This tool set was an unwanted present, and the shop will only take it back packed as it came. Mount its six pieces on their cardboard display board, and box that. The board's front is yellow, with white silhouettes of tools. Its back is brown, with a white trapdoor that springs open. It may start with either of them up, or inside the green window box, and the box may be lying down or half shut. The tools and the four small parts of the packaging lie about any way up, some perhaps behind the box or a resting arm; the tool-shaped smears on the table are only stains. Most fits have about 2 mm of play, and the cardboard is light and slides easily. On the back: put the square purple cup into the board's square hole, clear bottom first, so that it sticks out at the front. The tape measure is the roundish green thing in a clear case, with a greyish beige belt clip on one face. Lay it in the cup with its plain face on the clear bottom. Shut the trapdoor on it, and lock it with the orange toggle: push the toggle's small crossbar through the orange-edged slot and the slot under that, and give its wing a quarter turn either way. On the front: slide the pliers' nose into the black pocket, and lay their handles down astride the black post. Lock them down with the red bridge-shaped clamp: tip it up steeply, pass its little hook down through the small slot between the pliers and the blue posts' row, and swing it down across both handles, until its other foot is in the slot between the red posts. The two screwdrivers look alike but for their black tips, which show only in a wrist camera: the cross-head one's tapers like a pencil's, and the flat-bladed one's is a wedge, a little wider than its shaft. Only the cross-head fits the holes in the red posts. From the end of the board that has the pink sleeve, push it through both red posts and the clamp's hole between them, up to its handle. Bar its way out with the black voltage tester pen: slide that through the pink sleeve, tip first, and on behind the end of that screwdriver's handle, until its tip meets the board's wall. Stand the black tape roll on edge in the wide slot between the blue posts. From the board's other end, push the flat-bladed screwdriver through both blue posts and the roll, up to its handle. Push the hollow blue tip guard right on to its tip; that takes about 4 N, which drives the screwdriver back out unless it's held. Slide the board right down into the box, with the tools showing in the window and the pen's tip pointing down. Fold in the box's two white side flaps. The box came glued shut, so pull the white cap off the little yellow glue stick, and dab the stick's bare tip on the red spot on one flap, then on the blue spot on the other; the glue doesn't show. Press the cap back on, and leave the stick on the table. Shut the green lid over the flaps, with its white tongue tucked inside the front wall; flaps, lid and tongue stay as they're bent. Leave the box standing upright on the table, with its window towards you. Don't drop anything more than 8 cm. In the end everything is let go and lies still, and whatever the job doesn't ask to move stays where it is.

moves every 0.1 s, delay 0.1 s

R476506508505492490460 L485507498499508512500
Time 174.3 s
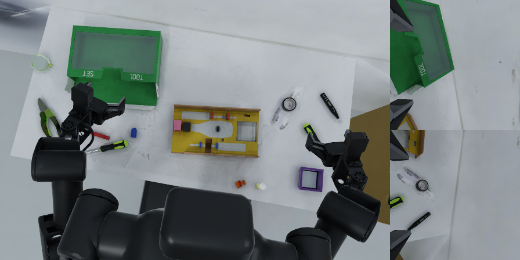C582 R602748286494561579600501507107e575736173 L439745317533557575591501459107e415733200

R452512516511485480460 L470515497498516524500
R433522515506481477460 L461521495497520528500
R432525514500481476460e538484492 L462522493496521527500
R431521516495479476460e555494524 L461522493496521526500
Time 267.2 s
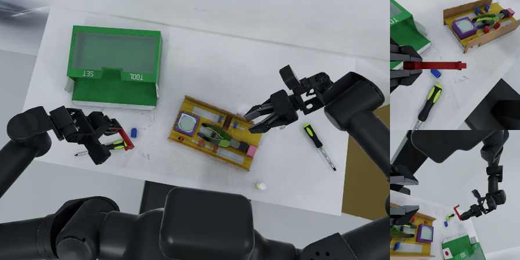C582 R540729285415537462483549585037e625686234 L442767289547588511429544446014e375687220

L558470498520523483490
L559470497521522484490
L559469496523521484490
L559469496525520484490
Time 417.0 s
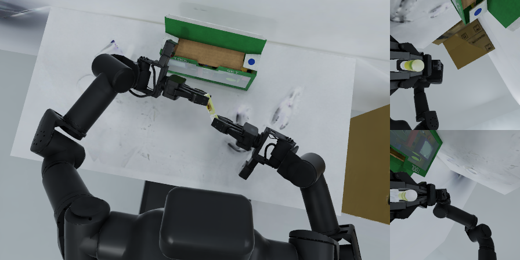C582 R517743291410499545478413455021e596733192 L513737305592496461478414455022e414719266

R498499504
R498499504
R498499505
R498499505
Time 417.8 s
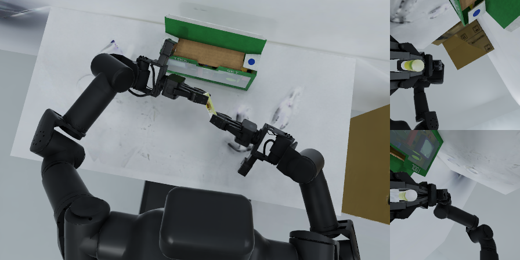C582 R516742294410500544478413455021e595734195 L513737306592497462478414454022e413719266

R498497506 L501501498
R498497507 L501501497
R498497507 L501501497
R498497507 L501501497
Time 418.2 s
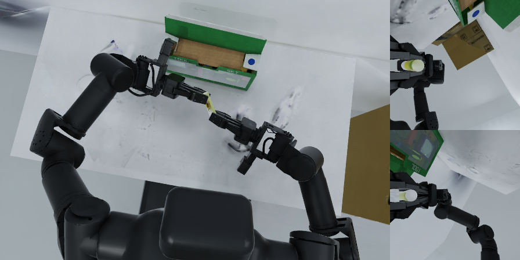C582 R515742295410500544478413455021e595734196 L512737306592497462478414454022e413719266

R500500500500500500490 L502501496
R500500500 L503501495
L503501495
L502500496
L502500496
L502500496499501499516
L502501496499501499516
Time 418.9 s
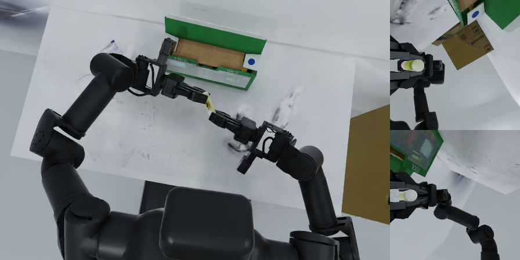C582 R515742295410500544479413455021e595735197 L512737306593497462478414454022e413719266

L502501496499501500513
L501501499500500500505
hold
hold
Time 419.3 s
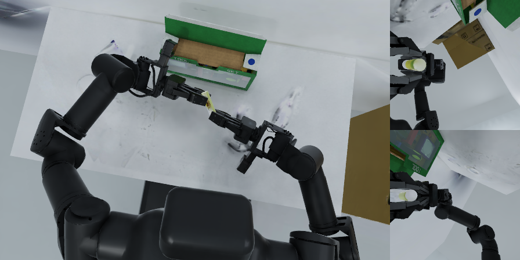C582 R515742295410500544478413455021e595735197 L513737305592496461477414455036e413719266

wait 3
L482500508
L465500516502500501500
L463489535514496502500
L470474545525494502500
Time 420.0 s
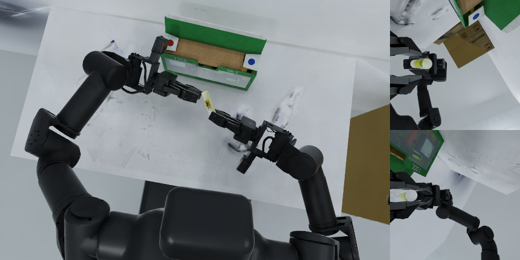C582 R515742295410500544478413455021e595734197 L504736309592497461477416452036e410716267

R507507492486497500490 L475469550531495502500
R515515484471494499490 L478471551533496502500
R522518484468494497490 L479477552533498503500
R522517485468496497490 L478481552532499504500e501479516
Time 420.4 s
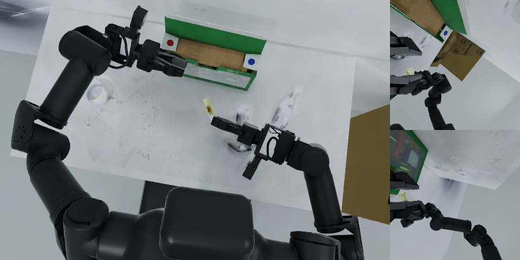C582 R518746291408511537480404480021e599733199 L494726329594516469483445419036e407708271

R521518483467497496490 L479485551532500504500e505480517
R520520481467498495490 L478490550531501505500
R520520481467499494490 L481493545528501505500
R519520480467500493490 L483495541525502505500
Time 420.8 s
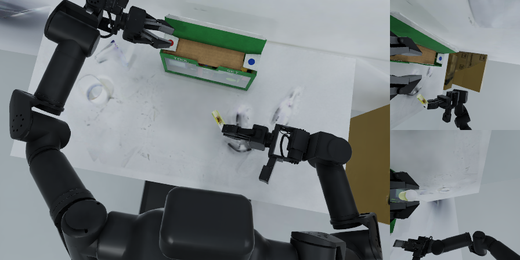C582 R526752284408531524476407527021e607726202 L486721349592534480483486402036e411701279

R518520480468502491490 L481503545526504507500
R518519479468503491490 L480508551529505508500
R517517478468505490490 L488504532517502504500
R518517479469506488490 L494500513505499501500e513489509
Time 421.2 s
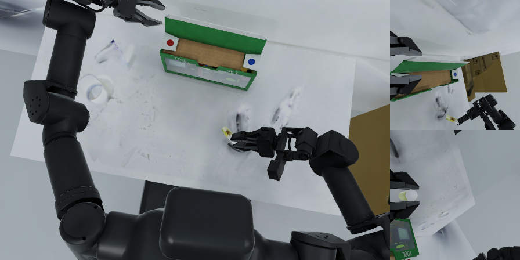C582 R535761275414551506468439572021e616717201 L479723367587548490476523406036e424696288

R517516478470507488490 L497499503
R517516479471508487490 L498500501
R517517478472508485490
R516518479473509485490
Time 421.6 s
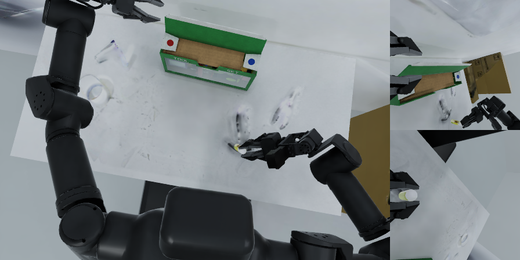C582 R542768268424565492470477593021e621712200 L478723367587549490477523405036e426694290

R509522488484506491490
R503526496495502497490
R500524499
R499517499
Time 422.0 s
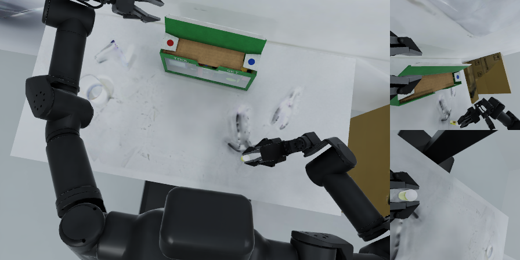C582 R545777264431571483476499597021e621712200 L478723367587548490477523406036e426693290

R499508500
R500502500
hold
hold
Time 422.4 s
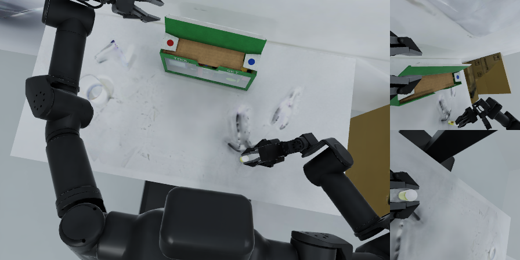C582 R545780263431570483476500597021e619714200 L478723367587548490477523405036e426694290

R500500501500500500522 L506504499500500500494
R500501501500500500522 L513508497500500500494
R500501500500500500519 L517511495
R500501499500499500506 L517511495
R510489502 L517510496
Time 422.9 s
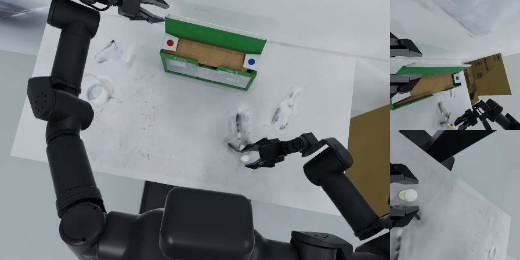C582 R545781264431570483475500597042e620713200 L483726367587548491478523405031e426696289

R520478506 L518511496
R528472510 L511507497
R527473509 L504504498
R516484505
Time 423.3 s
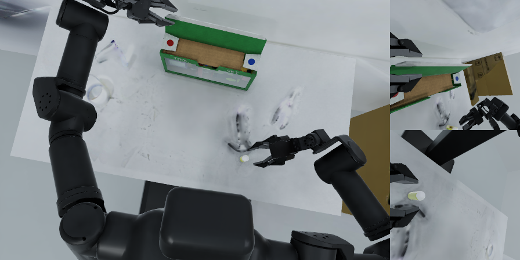C582 R553773265431570482475500597042e623709200 L488728366587548491477523405031e427697289

R506495502
hold
hold
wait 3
R503489523505502499460 L500500500500500500469
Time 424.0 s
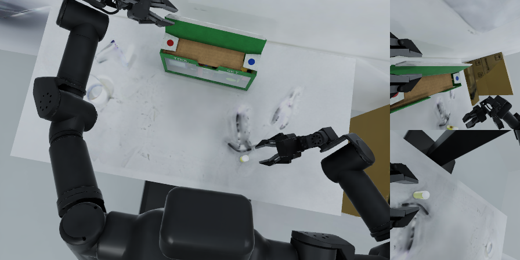C582 R555770266431570483475500597042e624706201 L488728366587548491477523405031e428697289

R506478545509503499460 L500500500500500500469
R508472558511504498470 L500500500500500500481
R508473559511504497490
R507472558511504498500
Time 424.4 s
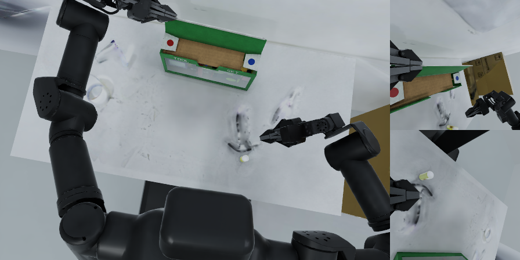C582 R558762283432573493478490597000e623708207 L488728366587548491477523405003e427697289

R507472558511504498500
R508472558511504497500 L499500495512500498499
R507472558511503497500 L498501490524500495499
R506472557510503498500e484506535 L496503486528501493499
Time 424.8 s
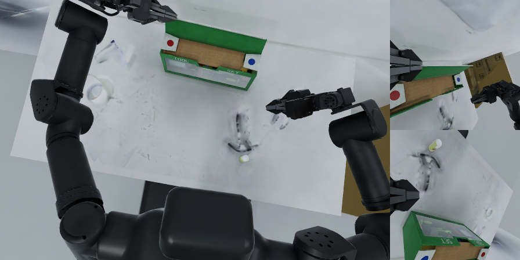C582 R561752306436576508483476595000e619711218 L488728365588547497478535409003e423699286

R506472556510503498500e483504536 L497503486528501493499
R506471557511504497500 L497503487527500493498
R507471557511504497500 L497504487527501493499
R506471557510503497500 L497505488527501493499
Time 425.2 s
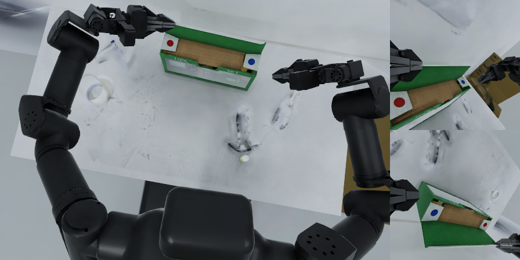C582 R565741328440577522486463592000e613711233 L487729361592535515484572432003e414706278

R506472556510503497500 L497506490527500493499e494503494
R502482534506502498500 L497506490527500493499e495501496
R500493511 L497507490527501494499
L497506492527500493499
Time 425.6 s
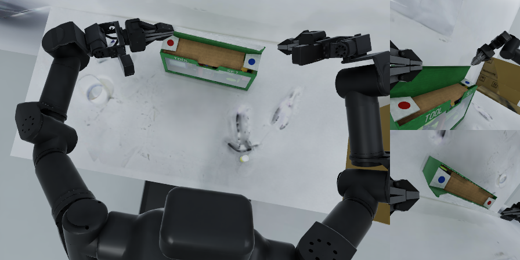C582 R567732345443576532487454588000e608707244 L486731357595516526492594468003e412708275

L497506493527500493499
L497507493527500493499
L498507493527500493499
L498508494527500494499
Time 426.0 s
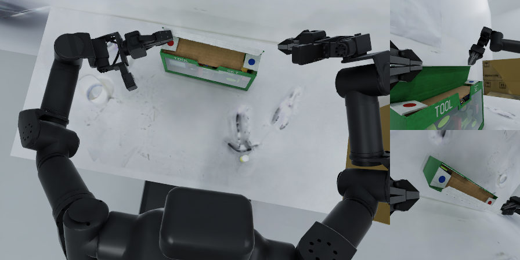C582 R567732345443576532487454588000e608707244 L485733354596495527503600509003e412712272

L498508494528500494499e497506493
L499508494528500493499e502506496
L500510493527500494499
L501510495527500494498
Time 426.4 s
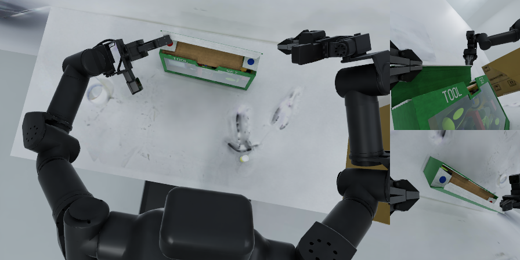C582 R567733345443576532487454588000e608707245 L484736352594474521512586549003e413715270

L501510496527500493499
L501506499515500496499
L501502501503500499499
hold
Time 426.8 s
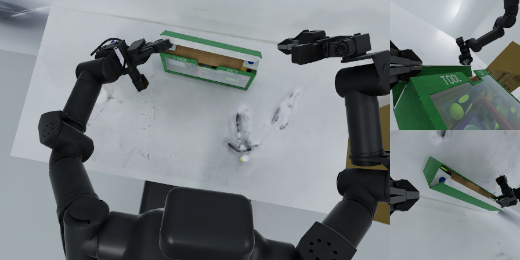C582 R567733345443576532487454588000e608707245 L484738351592462512518567572003e420718272

hold
hold
L501500499500500501514
L500499498500500501512
L500499498500500500508
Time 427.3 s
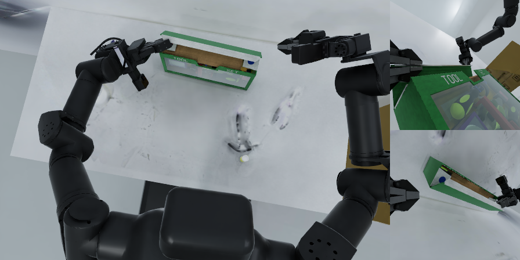C582 R567733345443576532487454588000e608707245 L484739350592463512517568571012e420718272

hold
R482501504 L491501499
R465502508 L483504498
R454501508501497500500 L474507498
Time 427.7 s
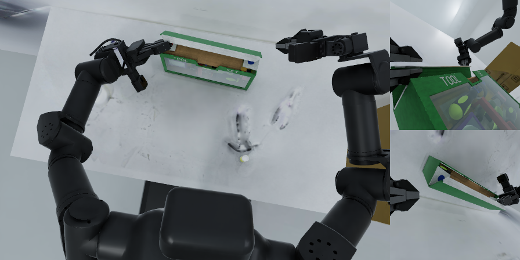C582 R563733347444576532488454588000e606708246 L482739350592463512518568571013e419718271

R456501508 L471507497
R462503503 L465505497
R466506497 L461503496
R482505496 L476501499
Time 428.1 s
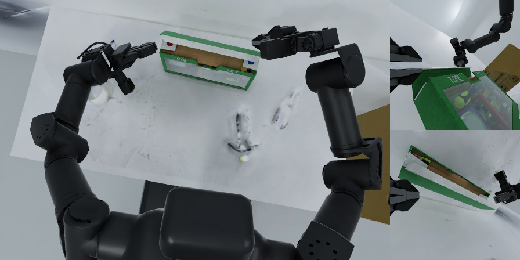C582 R546734349444576532486454588000e600710250 L470742348592463512518568571013e416717271

R493503497 L493499501
L501498500
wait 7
R500501499
R499502497
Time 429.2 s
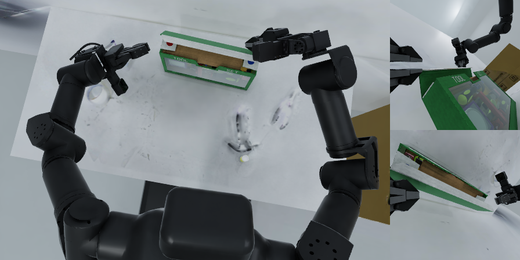C582 R543735348443576531486454587000e599711250 L466742348592463512518568571013e415716271

R499504496
R499503497
R500503496
R499503496
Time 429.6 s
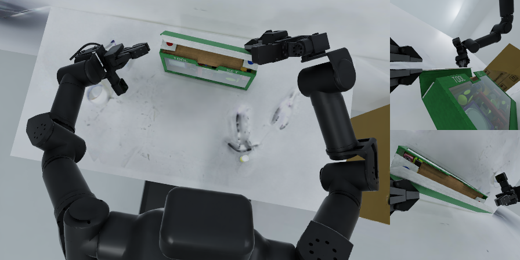C582 R543737347443576531486454587000e599712249 L466742348592463512518568571013e415716271

R499504495
R499503496
R500503497
R500503497
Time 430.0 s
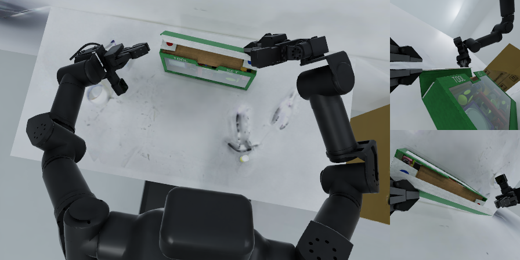C582 R542738345443576531486454587000e600713247 L466742348592463512518568571013e415716271

R499503496
R499503496
R499503496
R499504496
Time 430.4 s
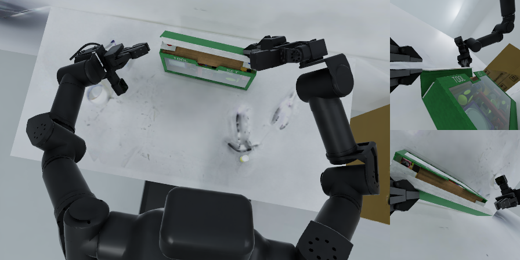C582 R542739344443576531486454587000e600714246 L466742348592463512518568571013e415716271

R499504496
R500503497
R500503497
R499504496
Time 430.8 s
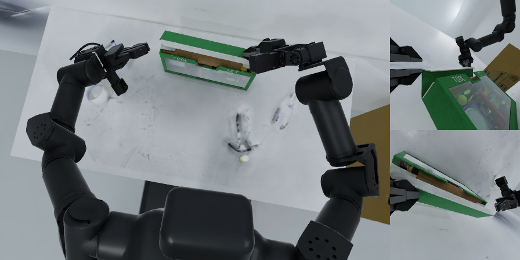C582 R542740342443576531486454587000e601715245 L466742348592463512518568571013e415716271

R499504495
R499503496
R499504497
R499505497
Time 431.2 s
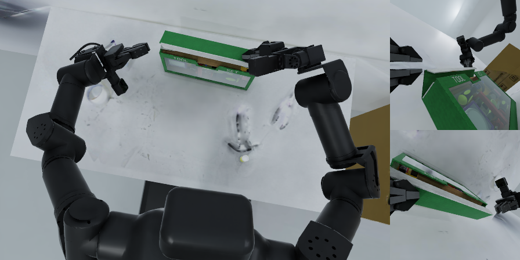C582 R541741341443576531486453587000e601715244 L466742348592463512518568571013e415716271

R499505497
R500504497
R500505497
R499506497
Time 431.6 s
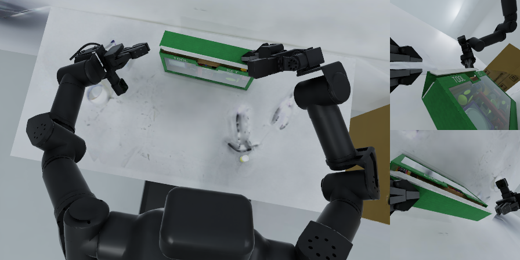C582 R541743340443576531486453587000e601716243 L466742348592463512518568571013e415716271

R499506497
R499504497
R499505497
R499506498
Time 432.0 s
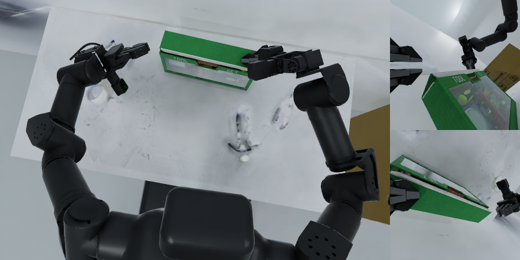C582 R541744339443576532486453587000e601717242 L466742348592463512518568571013e415716271

R499507498
R499506498
R499507498
R499507498
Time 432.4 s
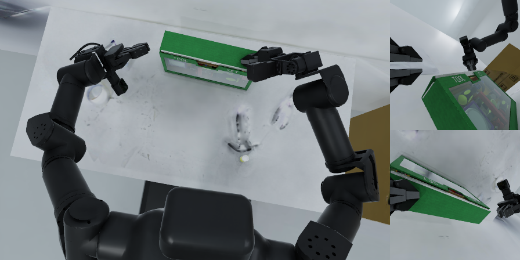C582 R541746339443576532486453587000e601717241 L466742348592463512518568571013e415716271

R499508498
R499507498
R500506498
R500500500500500500500
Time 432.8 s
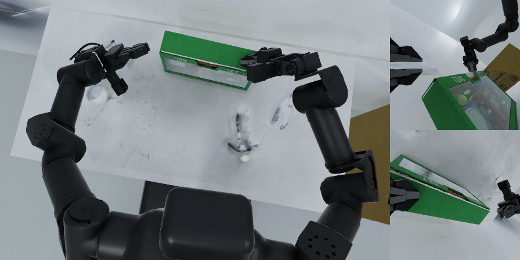C582 R541747339443575532486453587000e602717241 L466742348592463512518568571013e415716271

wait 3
R504490497
R509480495
R511472495
R510471496
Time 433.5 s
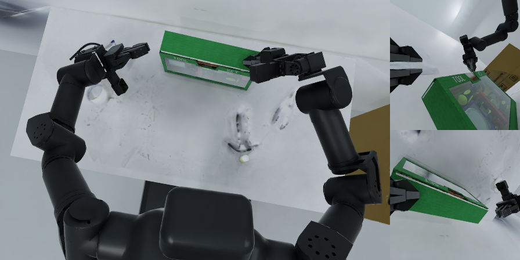C582 R544741337443576532486454587000e603716240 L466742348592463512518568571013e415716271

R506482498
R502493500
hold
hold
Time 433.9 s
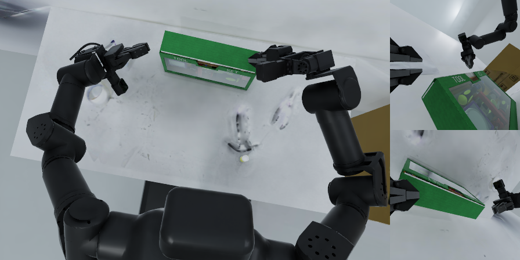C582 R545737336443576532487453587000e606715239 L466742348592463512518568571013e415716270

R508490491500500500540 L491500492500500500540
R516481481500500500540 L482500484500500500540
R522477479501500500540 L477502480500500500540
R521477478501500500540 L478502480500500500538
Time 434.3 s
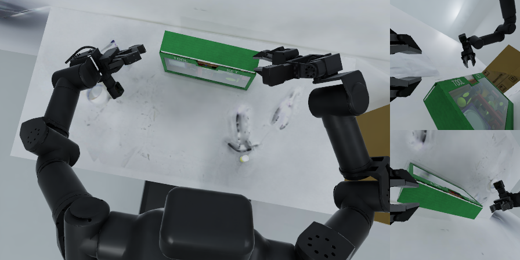C582 R549732331443576532486453587034e609713236 L461742344592463512518567572048e410716267

R522478478500500500539 L487502488499500500526
R521478478500500500527 L496501496499500500514
R513487487500500500511
R504496496
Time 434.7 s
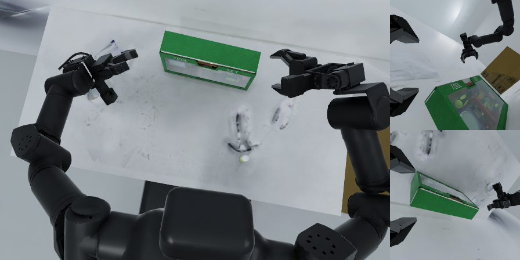C582 R557723323443575532486453587078e616710229 L457742340592463512518568571080e406716263

hold
hold
hold
hold
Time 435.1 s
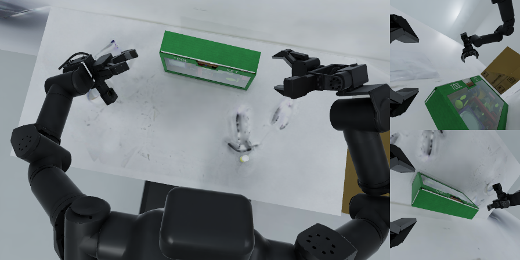C582 R558722322443575532486453587079e616710228 L457742340592463512518568571080e406716263

hold
hold
hold
hold
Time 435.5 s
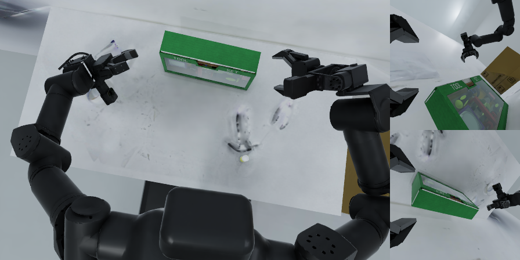C582 R558722322443575532486453587079e616710228 L457742340592463513518568571080e406716263

hold
hold
hold
hold
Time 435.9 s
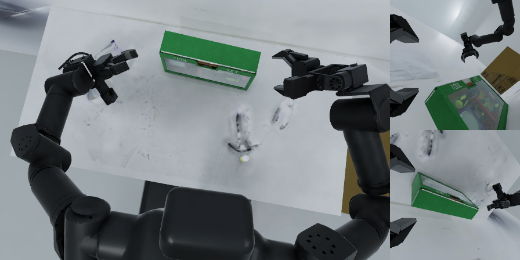C582 R558722322443575532486453587079e616710228 L457742340592463513518568571080e406716263

done
